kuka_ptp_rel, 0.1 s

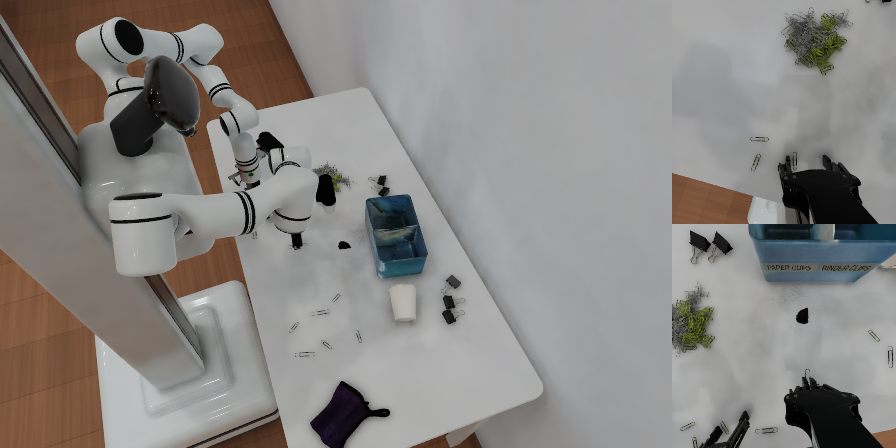R joints 79 114 -155 -62 74 67 92, 263 -5 38, -1 0 -100, -15 -99 0, 8. L joints -37 -89 157 102 -45 -66 -97, 199 169 14, 2 -5 -100, 31 -95 5, 62. Camera 129 -678 1088, 20 54 -82, 94 -34 0

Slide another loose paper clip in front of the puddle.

R: PTP_REL {A1 0.24, A2 -0.46, A3 0.17, A4 -0.73, A5 0.19, A6 0.32, A7 0.31}
R: GRIP(0.0)
